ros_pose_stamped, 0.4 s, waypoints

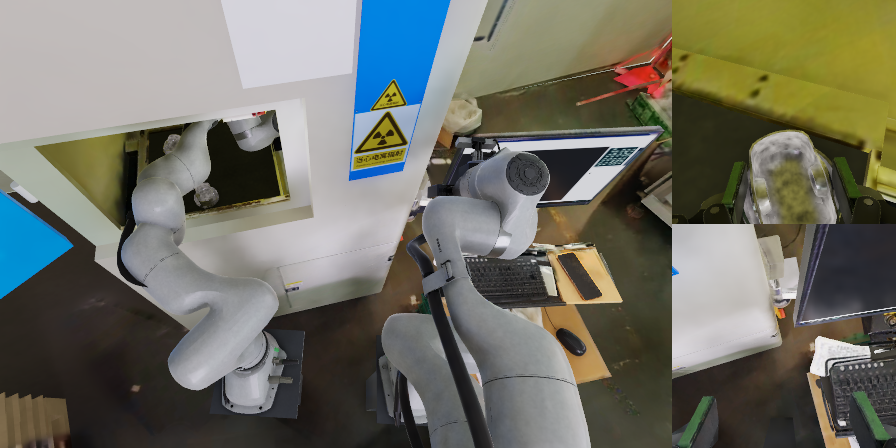R 349 -279 626, 46 1 -89, 3 -100 0, 86. L 829 357 358, 60 50 -62, 62 -78 -2, 59. Camera -154 7 1365, 48 0 -88, 5 -100 2
right_pose: {position: {x: 0.3488, y: -0.2789, z: 0.6259}, orientation: {x: -0.971, y: -0.012, z: -0.239, w: 0.005}}
right_gripper: {position: 0.0856}
left_pose: {position: {x: 0.8285, y: 0.3567, z: 0.3583}, orientation: {x: -0.851, y: -0.294, z: -0.407, w: 0.151}}
left_gripper: {position: 0.0593}

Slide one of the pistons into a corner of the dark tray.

left_pose: {position: {x: 0.8391, y: 0.3579, z: 0.3610}, orientation: {x: -0.848, y: -0.286, z: -0.422, w: 0.148}}
left_gripper: {position: 0.0185}
